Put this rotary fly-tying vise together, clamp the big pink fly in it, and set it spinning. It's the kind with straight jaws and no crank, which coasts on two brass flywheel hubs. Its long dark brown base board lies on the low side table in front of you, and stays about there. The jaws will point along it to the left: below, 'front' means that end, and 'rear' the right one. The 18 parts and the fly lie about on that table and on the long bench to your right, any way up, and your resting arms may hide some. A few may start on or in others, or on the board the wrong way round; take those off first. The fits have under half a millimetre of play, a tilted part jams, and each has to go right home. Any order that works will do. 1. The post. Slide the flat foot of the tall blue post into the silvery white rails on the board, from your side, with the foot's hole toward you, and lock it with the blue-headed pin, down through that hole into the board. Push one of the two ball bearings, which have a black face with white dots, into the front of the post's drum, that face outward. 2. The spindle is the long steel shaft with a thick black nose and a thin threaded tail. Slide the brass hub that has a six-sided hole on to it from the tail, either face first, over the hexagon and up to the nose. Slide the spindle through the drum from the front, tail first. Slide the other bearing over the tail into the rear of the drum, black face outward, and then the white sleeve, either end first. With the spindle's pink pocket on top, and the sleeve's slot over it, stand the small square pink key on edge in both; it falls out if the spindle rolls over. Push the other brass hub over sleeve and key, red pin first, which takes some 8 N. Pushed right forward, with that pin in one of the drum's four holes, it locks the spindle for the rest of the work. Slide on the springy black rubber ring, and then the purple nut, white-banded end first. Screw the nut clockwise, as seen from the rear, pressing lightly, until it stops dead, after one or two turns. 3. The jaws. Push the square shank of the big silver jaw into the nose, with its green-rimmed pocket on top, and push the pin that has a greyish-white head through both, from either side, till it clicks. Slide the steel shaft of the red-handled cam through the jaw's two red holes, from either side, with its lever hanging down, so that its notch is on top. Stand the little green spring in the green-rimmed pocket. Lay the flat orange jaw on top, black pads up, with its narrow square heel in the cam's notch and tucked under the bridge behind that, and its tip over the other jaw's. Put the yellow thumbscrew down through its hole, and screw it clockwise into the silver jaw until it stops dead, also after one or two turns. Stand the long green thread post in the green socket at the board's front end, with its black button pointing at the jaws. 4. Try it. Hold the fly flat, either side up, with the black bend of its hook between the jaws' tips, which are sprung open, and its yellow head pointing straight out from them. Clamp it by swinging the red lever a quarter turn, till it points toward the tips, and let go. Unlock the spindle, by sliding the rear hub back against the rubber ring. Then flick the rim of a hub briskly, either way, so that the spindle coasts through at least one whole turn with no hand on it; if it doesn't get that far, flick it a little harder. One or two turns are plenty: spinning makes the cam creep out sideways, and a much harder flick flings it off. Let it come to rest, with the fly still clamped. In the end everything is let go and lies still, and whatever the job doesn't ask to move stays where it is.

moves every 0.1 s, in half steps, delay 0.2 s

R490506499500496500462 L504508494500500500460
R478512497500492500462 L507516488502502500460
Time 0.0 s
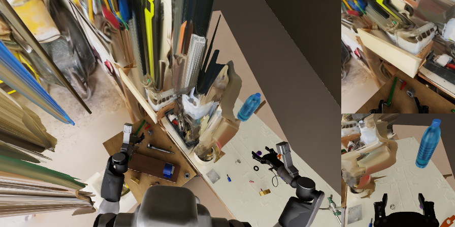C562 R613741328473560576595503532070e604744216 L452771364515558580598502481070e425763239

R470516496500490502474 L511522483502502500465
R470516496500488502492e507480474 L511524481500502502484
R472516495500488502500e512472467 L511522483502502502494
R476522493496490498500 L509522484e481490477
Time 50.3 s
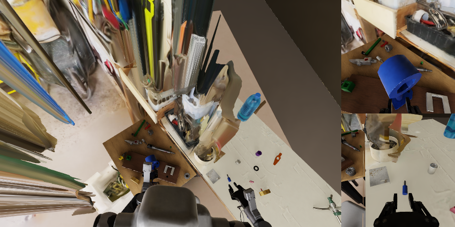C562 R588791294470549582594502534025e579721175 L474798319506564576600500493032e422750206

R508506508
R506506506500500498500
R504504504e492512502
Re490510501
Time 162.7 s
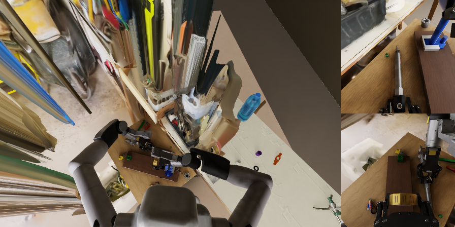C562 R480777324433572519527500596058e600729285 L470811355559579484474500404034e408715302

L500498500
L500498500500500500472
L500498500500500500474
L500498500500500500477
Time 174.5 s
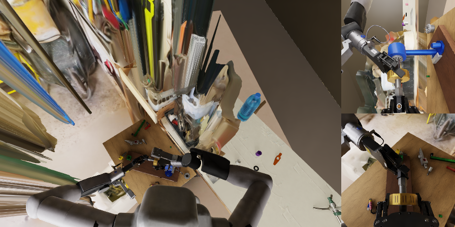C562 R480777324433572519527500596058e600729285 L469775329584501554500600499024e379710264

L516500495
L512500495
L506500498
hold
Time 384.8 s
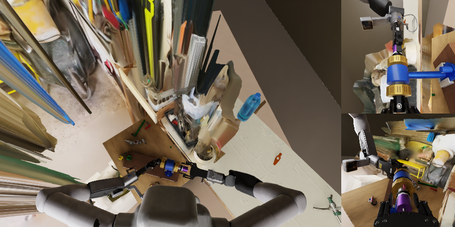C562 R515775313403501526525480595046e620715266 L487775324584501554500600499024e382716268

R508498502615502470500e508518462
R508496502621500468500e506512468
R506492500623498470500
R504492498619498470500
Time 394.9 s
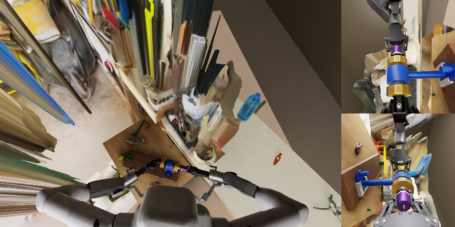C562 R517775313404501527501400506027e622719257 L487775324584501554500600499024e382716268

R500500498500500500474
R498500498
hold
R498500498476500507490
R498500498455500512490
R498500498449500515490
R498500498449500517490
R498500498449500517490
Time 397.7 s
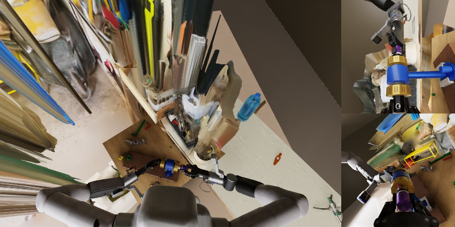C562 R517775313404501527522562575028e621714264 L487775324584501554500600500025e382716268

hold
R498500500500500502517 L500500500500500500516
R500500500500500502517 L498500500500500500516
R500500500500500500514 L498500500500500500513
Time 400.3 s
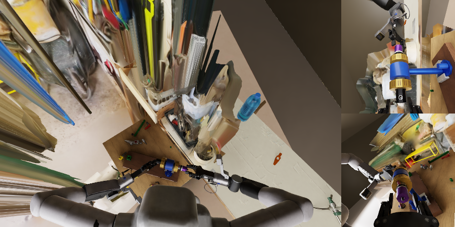C562 R524775311404500526521563575044e623712260 L481774320584501554500600499039e380712264

R530504490 L468502502488494509500
R530502490 L468504502488494509500
R516492497496502498500 L470502504488494507482
R502480504494502498500 L474502505490494506482
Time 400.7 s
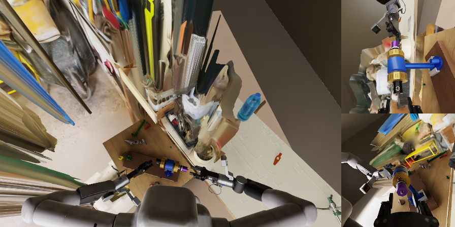C562 R529775310404501526521563575044e625710257 L475775320582510557494599490039e377706259

R494470506494502500500 L476502507490494506489
R496468508494502498500 L478500507490496506500
R497468510 L478500505492496506500
R497466510496500498500 L476500507492494506500
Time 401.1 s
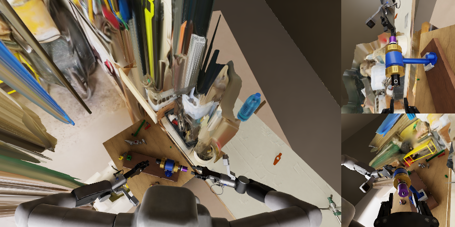C562 R530772310404503528523566571044e626707254 L471775321579518558490598483022e376702255

R496474508 L482502505492494506500
R490474508498500500500 L484500505494496504500
R484476507496500498500 L482500505494496504500
R482472507496500498500 L480502507492496506500
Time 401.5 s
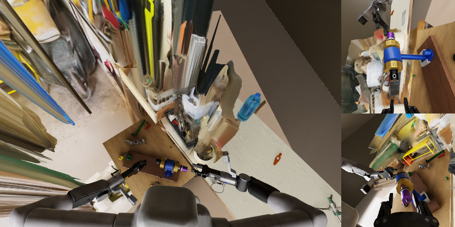C562 R530766312404506528524568569044e627704250 L467775321577525559487596477022e375698252

R484470507496500498500 L482502507492496506500
R482472507496500498500 L482500507492496504500
R482472509496500498500 L482500505492496504500
R482470509496500498500 L480500507494494506500
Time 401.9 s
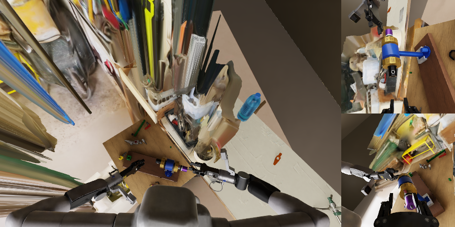C562 R527762313404509528526570566044e627702249 L464776322574531560484595472022e375696249

R484472507496500498500 L482500507494494506500
R480474505496498498500 L482502507492496504500
R478476505494498498500 L482502507492496504500
R476476505494498498500 L482502507492496506500
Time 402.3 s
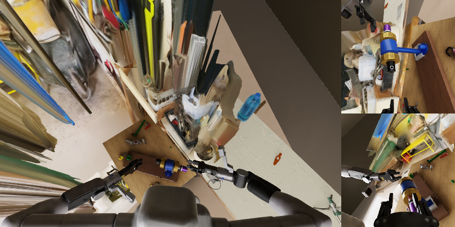C562 R523758315405512527527572564044e628701247 L461776323571536560481592466022e375693246

R474476503496496498500 L484502507492496506500
R474476503496496498500 L484500509494496504500
R472476501496496496500 L484502507494496504500
R472476501496496496500 L482502507492496506500
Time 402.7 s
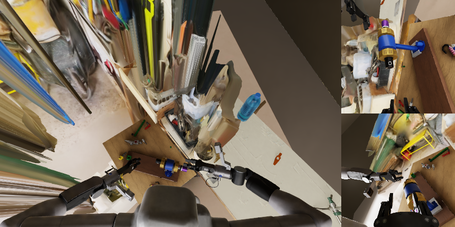C562 R519754316405515526528574560044e628700248 L458776324568542559479590461022e375692244

R474476501496496498500 L484502507492496504500
R472482501494496498500 L484500509494494504500
R470486502494496496500 L484504507492494506500
R468484500494494496500 L484502509492496506500
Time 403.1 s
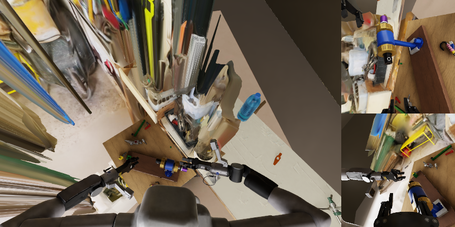C562 R515750317405519523530576558044e627700250 L456777325565547559477587456022e375690242

R468484498494494498500 L485502511494496504500
R468486500494494498500 L484502509494496504500
R468486500494494496500 L484504509492496506500
R468486500494494496500 L484502509492496504500
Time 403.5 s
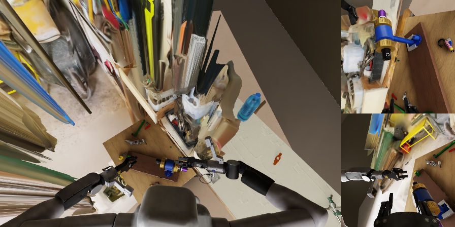C562 R509748317405523520530578554044e627700254 L453778326562553558475583451022e375690241

R468486498494494498500 L486500509494496504500
R468490498494494498500 L484504509494496506500
R468492498494494496500 L487504511492496506500
R468494498492494496500 L487502511492494504500
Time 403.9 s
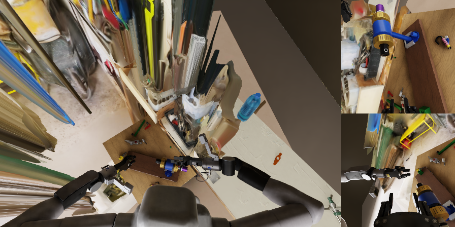C562 R504746317405526515531580551044e625701259 L451778327559558556473580446022e375689240

R466494498492494498500 L487502511494494504500
R466496500494494498500 L486504509494496504500
R468496500494494496500 L487504511492496504500
R468496498492494496500 L487504513492496506500
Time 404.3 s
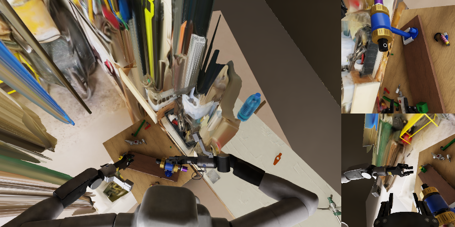C562 R497746317405529511531582548044e623701265 L449779329555563555472576441022e375689240

R468494498494494496500 L487504513494496506500
R468498498494494496500 L489504513494496504500
R468500496494494498500 L489506513492496504500
R468502496494494498500 L489506513492496506500
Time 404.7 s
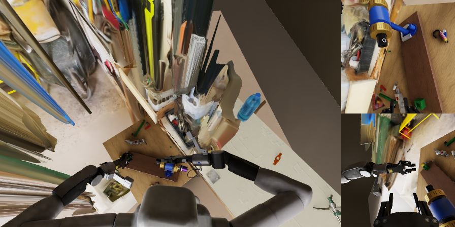C562 R492746317406533506532584544044e620701272 L447780330551568553471571437022e375690240

R468502496492494496500 L489504513492496506500
R468502496492496496500 L489504515494496504500
R468500496494496496500 L487504515494494504500
R468502494494494496500 L487506513492494504500
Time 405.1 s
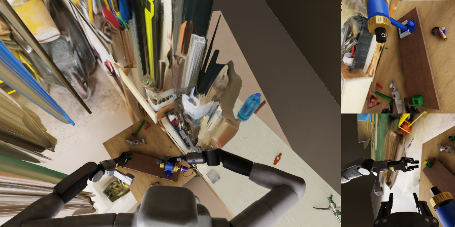C562 R486747317406535501533585540044e616702278 L445781332547573550469567432022e375691242

R470500496494494496500 L491506512492496504500
R480512497496496498500 L489508517490496506500
R486520497 L485510521488494509500
R490530495496498500500 L485510527488492509500
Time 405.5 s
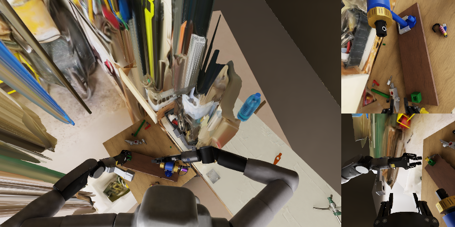C562 R480747316408538497534586538044e612702284 L443783334543577547469561427022e375692244

R490532493 L485510525488492509500
R492524494 L489506519492496506500
R494512494 L491508520490496506500
R496504496e498516498 L487514525486492509500
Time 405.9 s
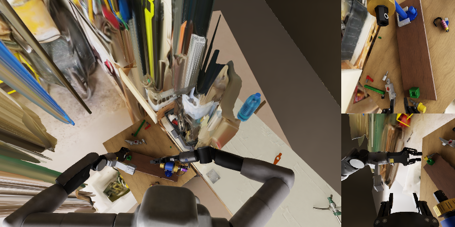C562 R479752316408538496534586537044e610704286 L440785338536583542469553421022e375695249

R498502496e500516496 L490512531488492509500
L489512529488494509500
L493508520490496506500
L495508520492494504500
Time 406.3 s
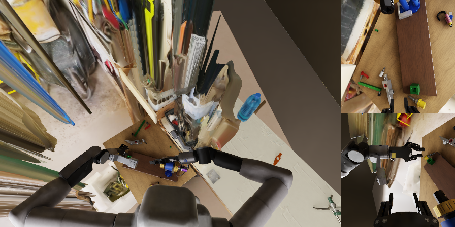C562 R478753316408538495534587537044e610706286 L438787342529589536469544415022e375698255

L491512522488494507500
L491514526486494509500
L494512530488492509500
Re500514496 L495510524490494506500e514524531
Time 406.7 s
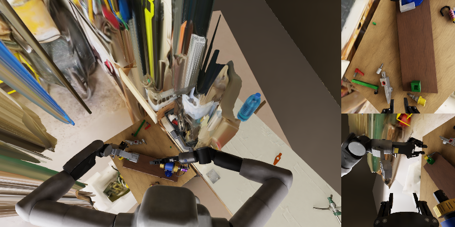C562 R478753316408538495534587537044e610707285 L436790345523593529470535411022e377701262

Re500514496 L495512524490494506500e514526531
L493518522488494507500
L495520524488494507500
L495516528488494509500
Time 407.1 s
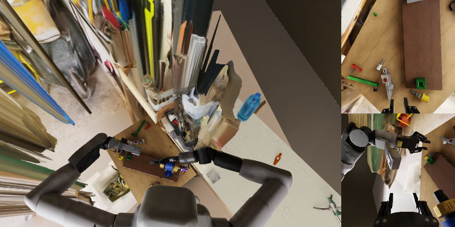C562 R478753316408538495534587537044e610708285 L435792350517596523472527408022e380705270

L495514526488494509500
L495514524488494507500
L493514522490494506500
L495514522490494506500
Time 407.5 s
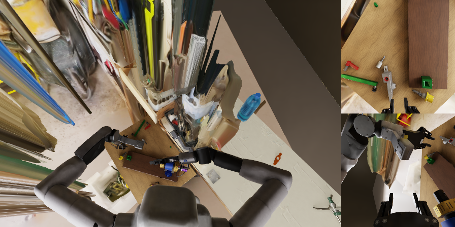C562 R478753316408538495534587537044e610709285 L434795355511598515475518405022e384708278

Re500514496 L495514518490494506500
Re500514496 L495512518492496506500
L495510516492496504500e520488531
L497510514492496504500e520484531
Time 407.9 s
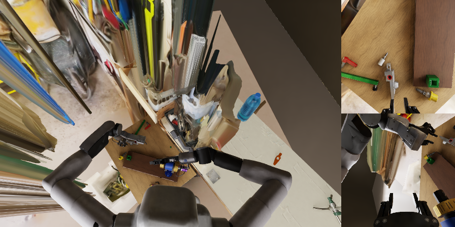C562 R478753316408538495534587537044e610709284 L433798359506599509477510403022e389710284

L495504510
L498506504
L496510502498498502500
L498514504
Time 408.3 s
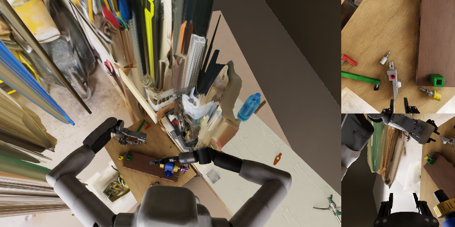C562 R478753315408538495534587537044e610710284 L433799361503600506479507403022e392708289

L498514502496498502500e511490515
L496514500e511486515
Re500514496 L496508504
Re500514496 L496508504498498502500
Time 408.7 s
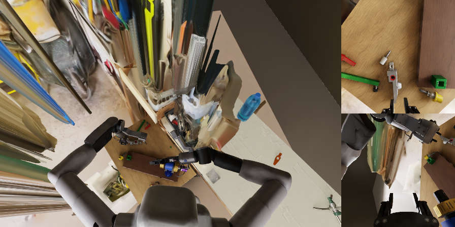C562 R478753315408538495534587537044e610710284 L433801361503600504480505402022e393708291

L498510504
L498510502
L498510500496498500500e511490513
L500512500e513488515
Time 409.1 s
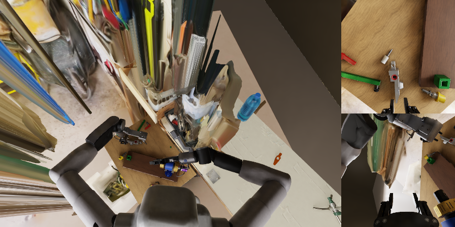C562 R478753315408538495534587537044e610712284 L432802363501600504480504402022e394707293

L496508506498500502500
L496508504
L498508502498498502500
L498506500
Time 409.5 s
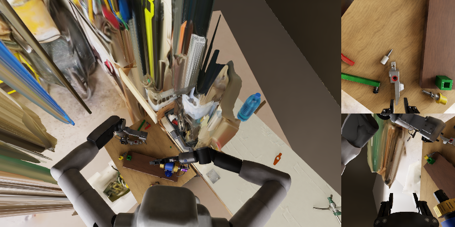C562 R478753315408538495534587537044e610712284 L432804363501600502481503402022e396706295

L500506498
L498504498
L498504496
L498504496
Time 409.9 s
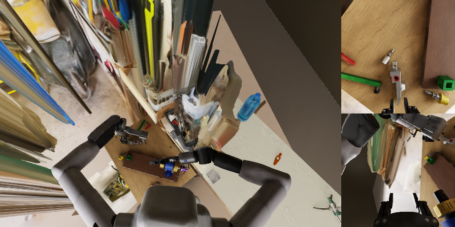C562 R478753315408538495534587537044e610712284 L432805364500600502481502402022e397706295

L498504496
L498504496
L498504496
L498504496
L498502498
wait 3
L504512500
L508522500
L508524500502502500500
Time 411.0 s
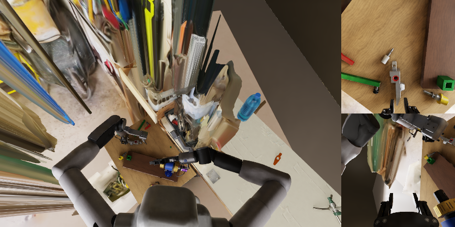C562 R478753315408538495534587537044e610712284 L432805363500600502481502402022e397707295

L506518500
L502514500
L500514500
L498516502
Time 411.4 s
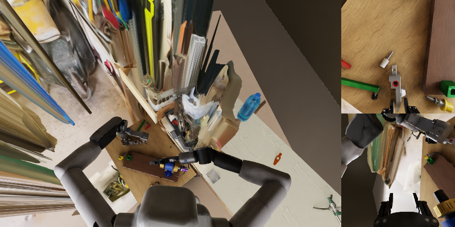C562 R478753315408538495534587537044e610712284 L433809363501600502481502402022e398708296

L500516502e506496508
L500510502500500500493e504492508
L498502502500500500493
L498498504502500500493
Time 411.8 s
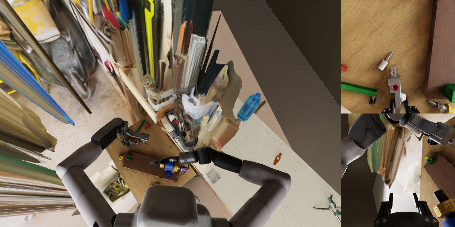C562 R478753315408538495534587537044e610712284 L434812363501600502481502402021e399709297

L500500504
L500500502502500500485
L500498502500500500487
L500498502500500500490
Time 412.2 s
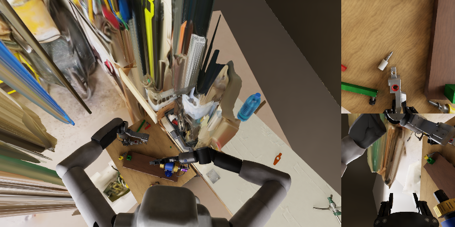C562 R478753315408538495534587537044e610712284 L433813363501600502481502402012e399708297

L500500502500500500490
L500500502500500500490
hold
hold
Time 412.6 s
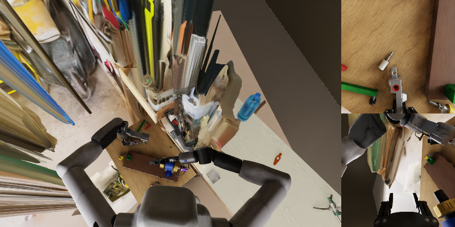C562 R478753315408538495534587537044e610712284 L433813363501600502481502402011e399708297

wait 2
L498468498504500500490
L498436496
L489426483520502495490
L486430469536504492490
L479444447538502492490
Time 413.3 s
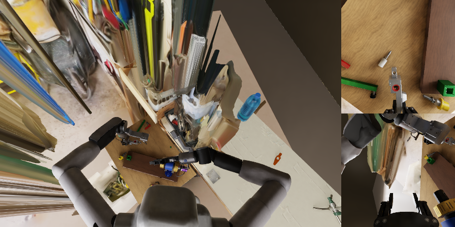C562 R478753315408538495534587537044e610712284 L433805362501600506481506402011e395705293

L485448447538502490490
L487454449538502490490
L487458449536502490490
L493464450536502492490
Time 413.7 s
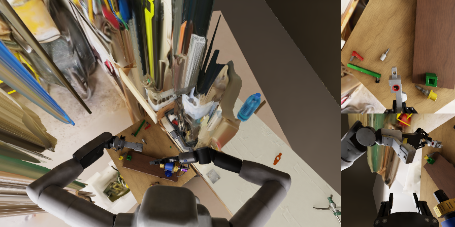C562 R478753315408538495534587537044e610712284 L430794354507594533480534408011e381700273

L498468452536502492490
L506472454536502490490
L508474456536502490490
L514480457534502492490
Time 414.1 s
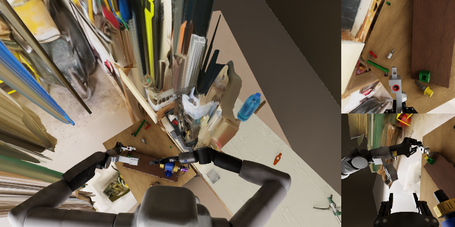C562 R478753315408538495534587537044e610712284 L429786347514581558481559422011e375696252

L520484461534502492490
L526488467534502492490
L530490468534502492490
L539494472534504490490
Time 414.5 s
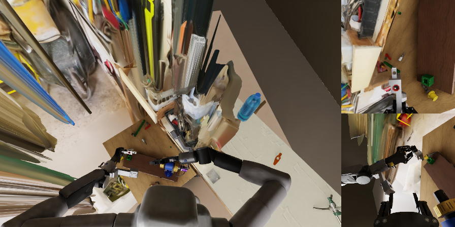C562 R478753315408538495534587537044e610712284 L433780341519560577484580442011e375694243

L547496476534504490490
L549504480534504492490
L555506481534504492490
L555508483532504492490
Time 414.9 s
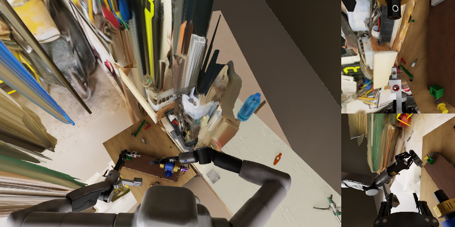C562 R478753315408538495534587537044e610712284 L440777338523535591490594466011e375697250

L551508487528504495490
L540508490520504495490
L532504492512502497490e512542507
L526502495506500500490e508532496
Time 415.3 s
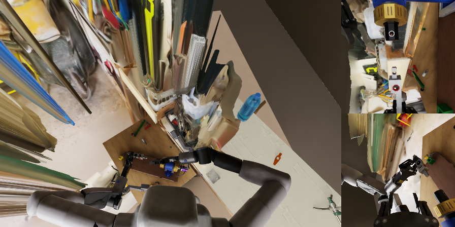C562 R478753315408538495534587537044e610712284 L449777335526513596494599488011e379709265

L522500493504500498490
L518498495
L516498497504500500490
L514498497
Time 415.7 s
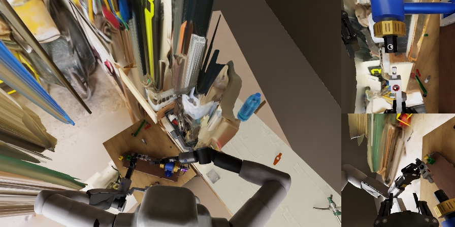C562 R478753315408538495534587537044e610712284 L454777334527508596495600493011e381716266

L516498497504500498490
L514498497e503518488
L508498500e499512486
hold
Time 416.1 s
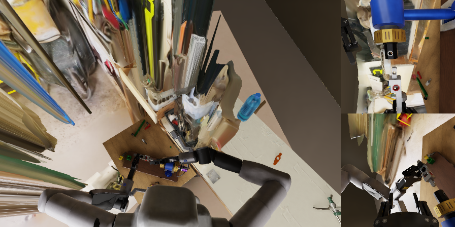C562 R478753315408538495534587537044e610712284 L457777333527506596495600495011e382718267

hold
L498498502
L498498502
L498498500
hold
L502498498492502500490
L508498496484502501490
L512492495488502499490
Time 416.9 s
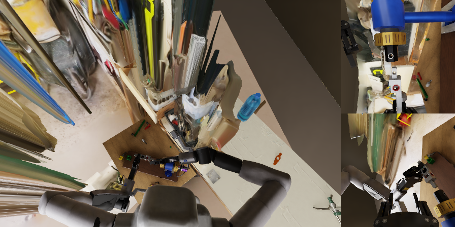C562 R478753315408538495534587537044e610712284 L458778333527507596495600494011e382719265

L514492497
L510496497
L506496498
L504496498
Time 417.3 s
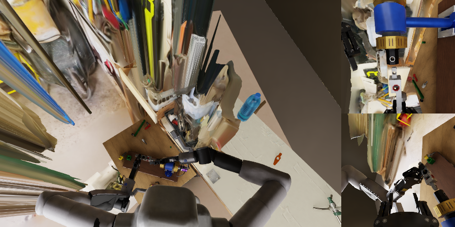C562 R478753315408538495534587537044e610712284 L460778332528514595495599487011e381717265

hold
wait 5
L506500500
L512500497
L512500497
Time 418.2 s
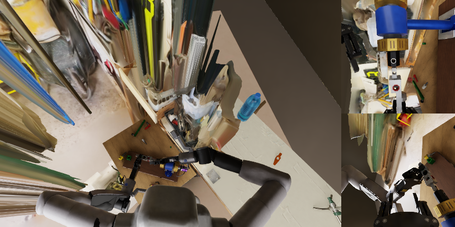C562 R478753315408538495534587537044e610712284 L460777332528513595495599487011e381717265

L512500497
L512500497
L510500497
L506502498
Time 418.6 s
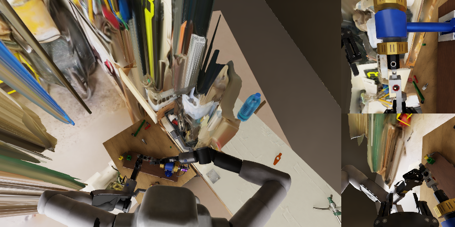C562 R478753315408538495534587537044e610712284 L462777332528513595495599488011e382718266

hold
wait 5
L506500500504498498490
L512500497506498498490
L514500497506500498490
